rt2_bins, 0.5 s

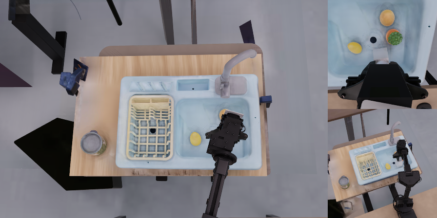R 270 -83 125, -5 1 -100, -6 -100 0, 24. Camera 147 -4 959, 24 9 -97, -1 -100 -9

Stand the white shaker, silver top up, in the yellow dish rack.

0 130 130 161 127 127 130 255
